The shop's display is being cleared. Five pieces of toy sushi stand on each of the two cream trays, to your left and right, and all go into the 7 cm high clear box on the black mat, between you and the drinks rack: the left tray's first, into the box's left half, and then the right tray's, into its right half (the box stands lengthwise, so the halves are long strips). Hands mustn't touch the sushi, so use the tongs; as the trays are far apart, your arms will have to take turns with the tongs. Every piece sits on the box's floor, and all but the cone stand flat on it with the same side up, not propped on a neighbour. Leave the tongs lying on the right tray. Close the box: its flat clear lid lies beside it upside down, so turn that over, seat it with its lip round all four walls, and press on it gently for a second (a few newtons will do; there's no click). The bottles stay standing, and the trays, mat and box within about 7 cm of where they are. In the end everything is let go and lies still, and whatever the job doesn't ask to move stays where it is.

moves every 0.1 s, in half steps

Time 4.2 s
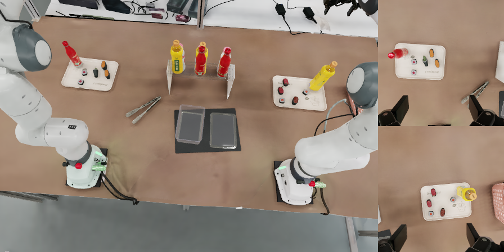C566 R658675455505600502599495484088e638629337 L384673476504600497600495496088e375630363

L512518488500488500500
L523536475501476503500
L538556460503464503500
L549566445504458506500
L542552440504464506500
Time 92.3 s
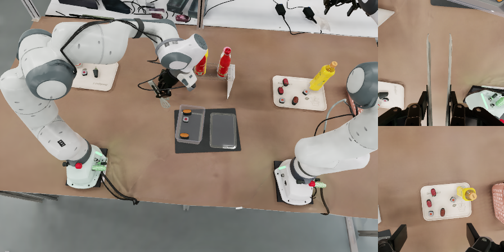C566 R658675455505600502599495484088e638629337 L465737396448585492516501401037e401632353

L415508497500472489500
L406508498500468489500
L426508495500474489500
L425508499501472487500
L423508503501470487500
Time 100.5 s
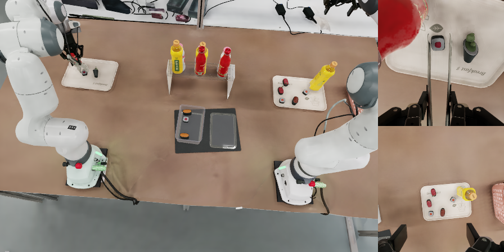C566 R658675455505600502599495484088e638629337 L347765460509589456599499517037e370646388

L497524497501492503500
L498518495501492503500
L498512495501492503500
L500508496501492503500
L500506496501492503500
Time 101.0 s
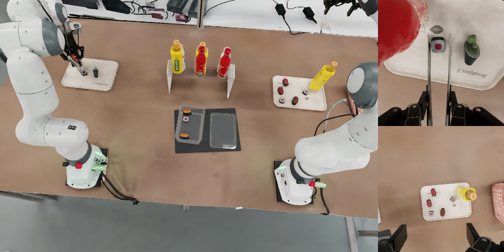C566 R658675455505600502599495484088e638629337 L347767460509589456598499517037e370647389

L500506496501492503500
L500506496501494503463
L500504496502496501463
L502500496502498501464
L501500498502500501469
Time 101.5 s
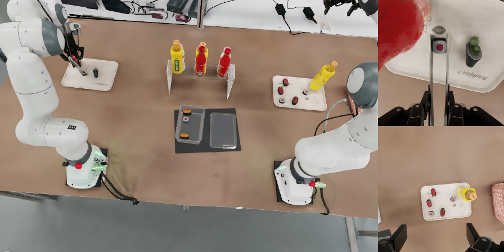C566 R658675455505600502599495484088e638629337 L347768460509589456598500521031e370647389

L501500498502500501469
L501500498502500501469
hold
hold
hold
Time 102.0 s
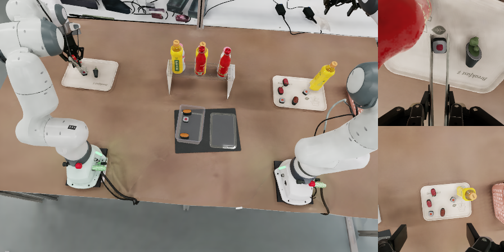C566 R658675455505600502599495484088e638629337 L347768460509590457598500521031e370646389

hold
L500474500
L500450500
L499418497
L497390497
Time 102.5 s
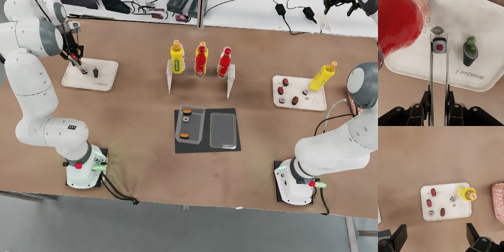C566 R658675455505600502599495484088e638629337 L348764460510591459598499521031e370645386

L500370489496502500490
L501360487495506502490
L514366476494512504490
L532374465494518504490
L552402452494526504490
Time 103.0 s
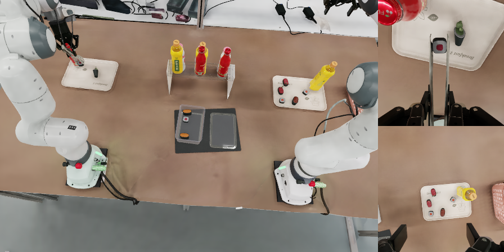C566 R658675455505600502599495484088e638629337 L351743458509591459599498517031e370638377

L566428441494530504490
L564454435494530504490
L565472427494532504490
L561480426494534504490
L560484428497534503490
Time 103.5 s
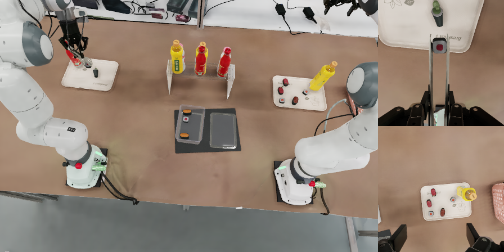C566 R658675455505600502599495484088e638629337 L366737448500590456600499499031e374632367

L563486433498536504490
L564486435499538502490
L560486438499538502490
L560486438500538500490
L559488440500538500490
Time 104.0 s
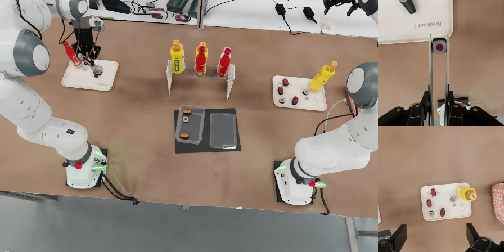C566 R658675455505600502599495484088e638629337 L381737437491589456598500480031e376629357

L558488444500538500490
L559486447502540501490
L561486447502540501490
L559486451502538501490
L561484452500538500490
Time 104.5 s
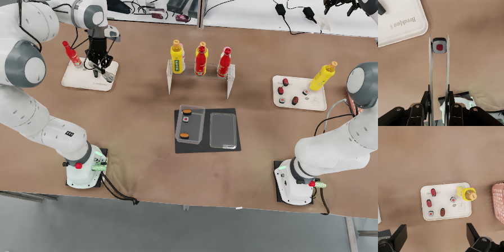C566 R658675455505600502599495484088e638629337 L395738426482589458592500461031e377627349

L561484452500540500490
L560484455500540500490
L561486456500540500490
L563486457500540500490
L563484459500538500490
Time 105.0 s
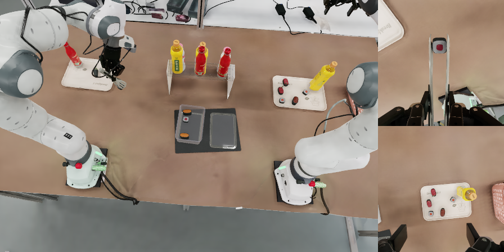C566 R658675455505600502599495484088e638629337 L408738417475589462583500445031e379626345

L566484460500538500490
L568484461500540500490
L567484463500538500490
L569484464500540500490
L571484465498540499490
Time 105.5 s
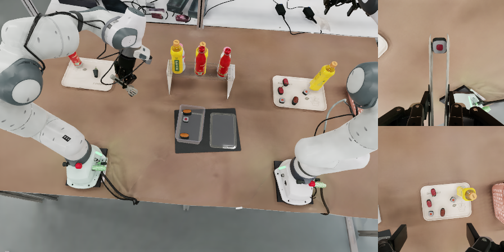C566 R658675455505600502599495484088e638629337 L424738407466589469569501427031e381626342

L572484467498538499490
L574484468498538499490
L579484470498538499490
L581484473497538501490
L586484475497538501490
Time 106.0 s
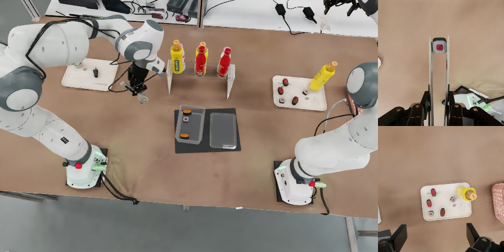C566 R658675455505600502599495484088e638629337 L438738397461589478553502415031e383626340

L591486479496540500490
L594488483495538502490
L599492485494538504490
L601494486494538504490
L602494484494538504490
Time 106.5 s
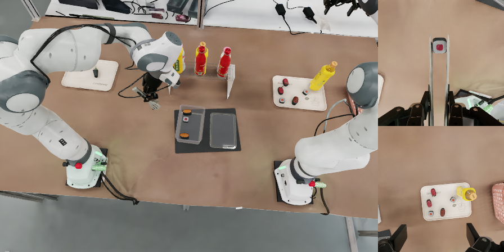C566 R658675455505600502599495484088e638629337 L453738389458590487534502406031e388627341

L602492484493538506490
L603490482493538506490
L603490482493538506490
L601490481494538508490
L601490481494538508490
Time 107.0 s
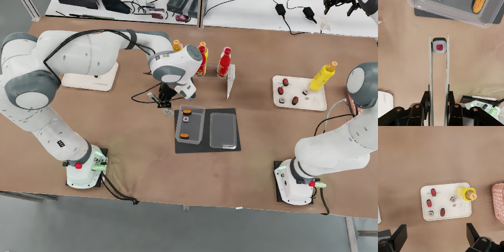C566 R658675455505600502599495484088e638629337 L470738382457590496514503401031e396629345

L596490482494534510490
L590494486494532510490
L580498490494528510490
L569500496494524508490
L556500500494520508490
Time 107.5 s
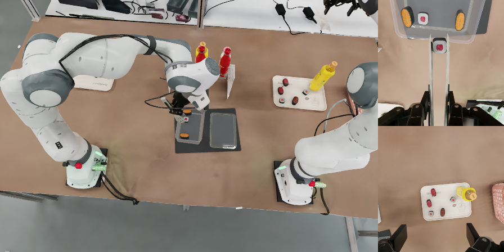C566 R658675455505600502599495484088e638629337 L483739376456590503498502400031e404632349

L545498506494518508490
L536498508496514509490
L528500510496512509490
L524502510496510509490
L523504512496510509490
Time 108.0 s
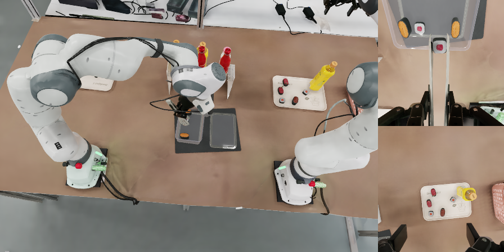C566 R658675455505600502599495484088e638629337 L489742374456590505492502400031e409635351

L523504512496510509490
L523504512496510509490
L521502513497510507490
L518498514497508507490
L515494517497506507490
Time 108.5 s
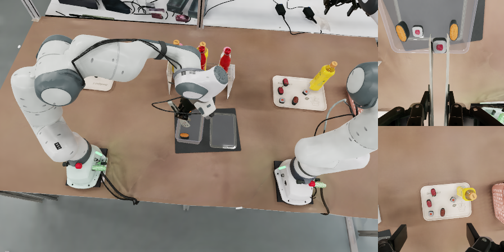C566 R658675455505600502599495484088e638629337 L490744373456589506490501401031e411636352

L515492517497506507490
L514492519499506508490
L512492518499506508490
L514492514498504506490
L514492512
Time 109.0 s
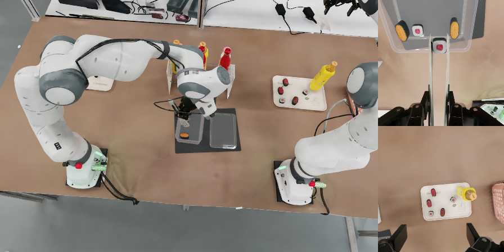C566 R658675455505600502599495484088e638629337 L490744374453588506487500401031e413637353

L513490510
L508490508
L503490503
L500492500
L496496498
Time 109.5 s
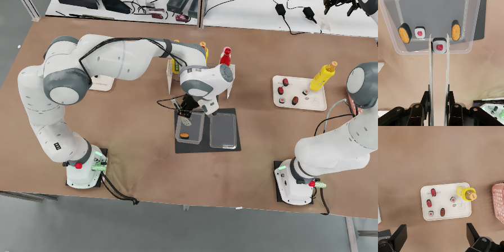C566 R658675455505600502599495484088e638629337 L492743375453588505487499401031e414639354

L494498498
L494498500
L494498500
L494498500
L494498500
L494498500
L494498500
L494498500
L494518500
L494536498
L498556499
L504570500
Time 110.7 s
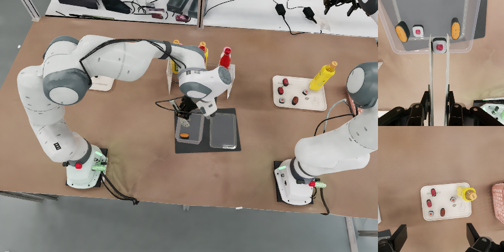C566 R658675455505600502599495484088e638629337 L490746375452588506487499401031e414638354

L509574499
L514578497
L517574496
L519568497
L519562497
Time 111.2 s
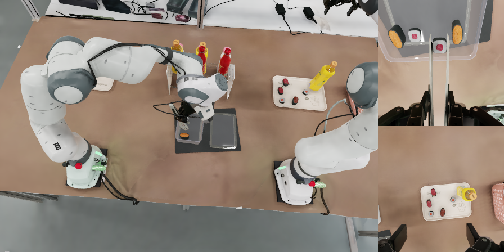C566 R658675455505600502599495484088e638629337 L489756375452588506485499401031e416640355

L519558497
L519556497
L519554495
L518552492
L516550487
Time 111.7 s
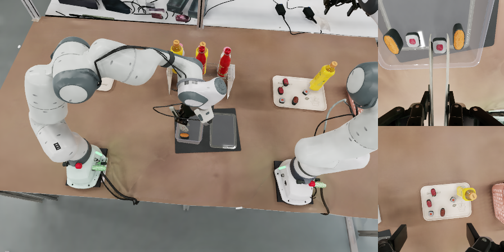C566 R658675455505600502599495484088e638629337 L489762375452588506485499401031e418642356

L517542481
L514534476
L515528474
L514524471
L514522476
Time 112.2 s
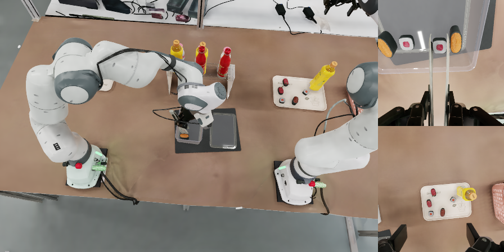C566 R658675455505600502599495484088e638629337 L489764372452587507485499401031e419642356

L514520482
L514518486502494496490
L515518489502494496490
L513516490501496498514
L509514493500498500506
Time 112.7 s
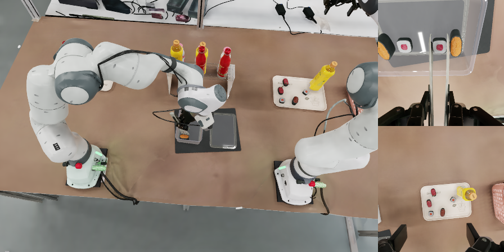C566 R658675455505600502599495484088e638629337 L490766371453588507487500401033e419643356

L508510497500500500506
L506506500
L507500503
L505496504
L505494504
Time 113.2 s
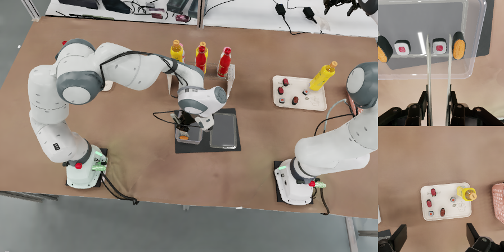C566 R658675455505600502599495484088e638629337 L490767370453588507487500401037e420643356

L505496504
L501496503
hold
hold
hold
L498474499
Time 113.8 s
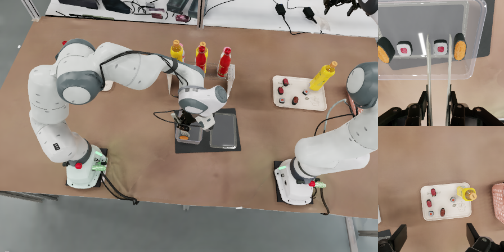C566 R658675455505600502599495484088e638629337 L491767371454588507487501401037e420643356

L498450499
L498418499
L496392500
L487374499498498499500
L481364499
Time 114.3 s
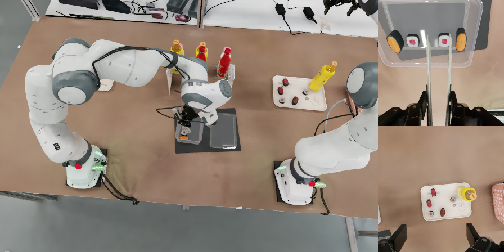C566 R658675455505600502599495484088e638629337 L493754372452587508488503401037e417641355

L450374505494488498500
L424388516493480497500
L403424525492472499500
L389458532492468499500
L382484529492468499500
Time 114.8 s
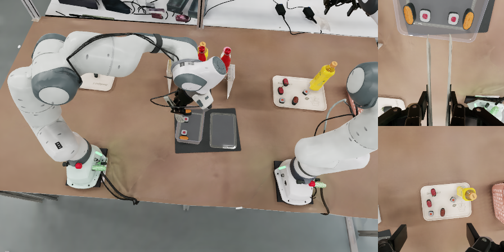C566 R658675455505600502599495484088e638629337 L483738378451587501503503400037e408635352

L406496513494476498500
L409498510495476496500
L414498510496474494500
L406498517497470492500
L424498512499474491500
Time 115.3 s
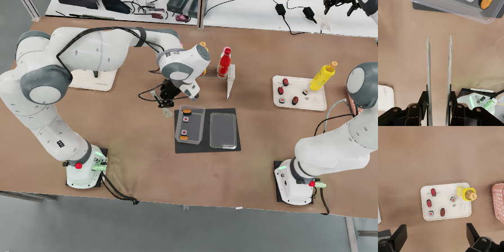C566 R658675455505600502599495484088e638629337 L468738384449586492518501402037e400631350

L421498513499472491500
L418498514499470491500
L411498517499464491500
L404500523500462489500
L402500527502460490500
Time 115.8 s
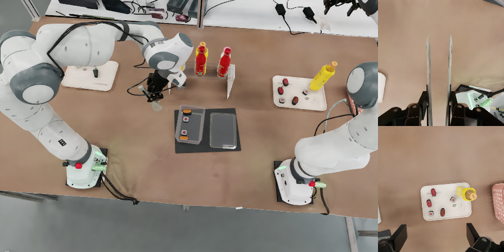C566 R658675455505600502599495484088e638629337 L454738392451585483535501406037e394629348

L403500525502460490500
L406500524502458490500
L410500523502458490500
L412502524502460490500
L416502526502460490500
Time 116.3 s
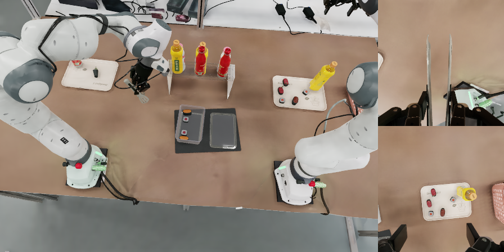C566 R658675455505600502599495484088e638629337 L438738400455585474554503416037e388627347

L418502526502460490500
L422502526502458490500
L423502529503458488500
L427502530503458488500
L429502531503460488500
